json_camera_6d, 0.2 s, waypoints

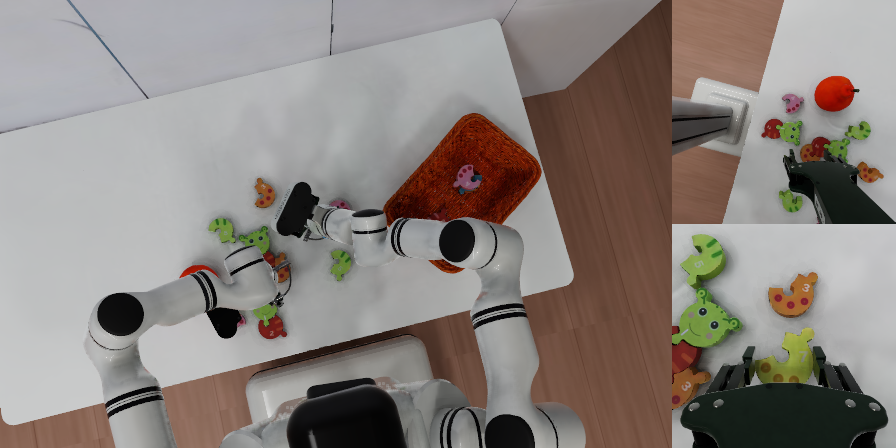R -88 -24 1380, -44 -12 89, 44 -90 9, 49. L -131 116 1341, -1 14 99, -47 -87 12, 63. Camera 1417, 0 -13 -99
{"right": {"position": [-0.088, -0.024, 1.380], "rotation": [-0.788, -0.429, -0.441, 0.435, -0.895, 0.094], "gripper": 0.049}, "left": {"position": [-0.131, 0.116, 1.341], "rotation": [-0.883, 0.465, -0.069, -0.470, -0.875, 0.117], "gripper": 0.063}}

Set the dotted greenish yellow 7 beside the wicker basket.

{"right": {"position": [-0.062, -0.013, 1.374], "rotation": [-0.844, -0.307, -0.440, 0.291, -0.951, 0.106], "gripper": 0.038}, "left": {"position": [-0.131, 0.116, 1.341], "rotation": [-0.883, 0.464, -0.069, -0.469, -0.875, 0.116], "gripper": 0.063}}
